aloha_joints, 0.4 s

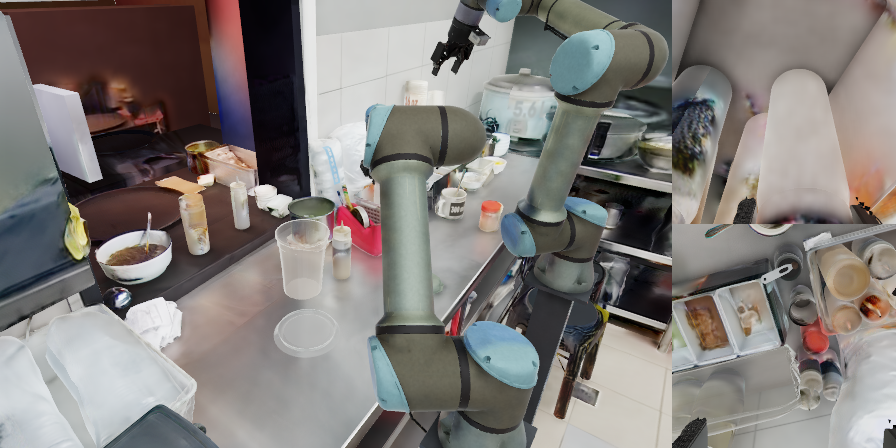R joints 52 -97 82 -96 -83 -18, 506 -493 487, 36 -11 -93, 30 95 0, 87. L joints 37 -46 69 -143 -98 13, 612 -323 143, 20 -46 -87, 91 40 0, 49. Camera -100 873 732, 53 -70 -48, -80 -61 0
[0.653, -0.798, 1.196, -2.490, -1.702, 0.219, 0.56, 0.915, -1.697, 1.437, -1.680, -1.450, -0.316, 1.00]

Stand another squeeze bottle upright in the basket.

[0.653, -0.820, 1.173, -2.445, -1.702, 0.219, 0.65, 0.915, -1.697, 1.437, -1.680, -1.450, -0.316, 1.00]
